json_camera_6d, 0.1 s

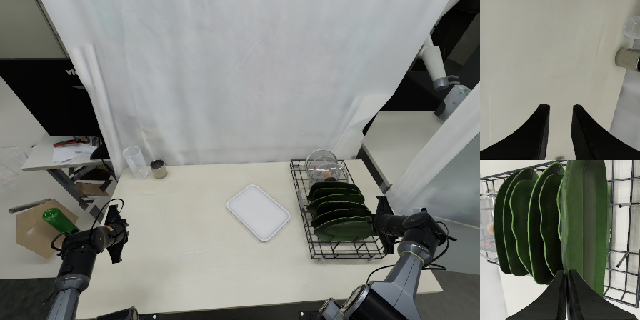R 433 203 718, 4 19 98, -1 98 -19, 2. L -377 225 711, -14 16 98, -14 -98 14, 19. Camera 913, 3 -70 -72
{"right": {"position": [0.433, 0.203, 0.718], "rotation": [0.999, -0.003, -0.044, -0.006, 0.982, -0.187], "gripper": 0.002}, "left": {"position": [-0.377, 0.225, 0.711], "rotation": [-0.979, 0.121, -0.162, -0.144, -0.980, 0.139], "gripper": 0.019}}

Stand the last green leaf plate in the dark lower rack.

{"right": {"position": [0.433, 0.215, 0.734], "rotation": [0.999, -0.009, -0.041, 0.000, 0.978, -0.210], "gripper": 0.000}, "left": {"position": [-0.377, 0.225, 0.711], "rotation": [-0.979, 0.121, -0.162, -0.144, -0.980, 0.138], "gripper": 0.019}}
